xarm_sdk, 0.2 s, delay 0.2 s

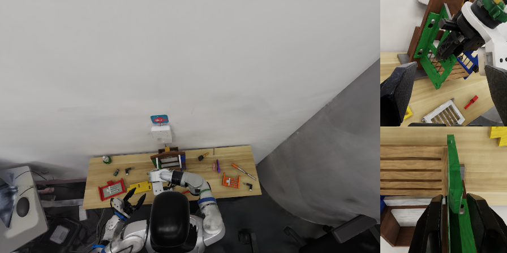R 262 100 130, 24 3 -97, -12 99 0, 21. L 161 181 196, 83 -54 -13, -46 -80 38, 63. Camera 30 -40 1205, 43 -2 -90, -1 -100 2
right.set_servo_cartesian([261.6, 99.6, 130.4, -179.9, 14.2, -173.3])
right.set_gripper_position(220)
left.set_servo_cartesian([160.9, 180.9, 195.8, 109.2, -66.1, 39.2])
left.set_gripper_position(662)

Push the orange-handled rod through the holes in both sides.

right.set_servo_cartesian([252.5, 97.5, 166.2, -179.7, 14.1, -173.4])
right.set_gripper_position(230)
left.set_servo_cartesian([160.8, 180.9, 195.8, 109.0, -66.1, 39.2])
left.set_gripper_position(675)
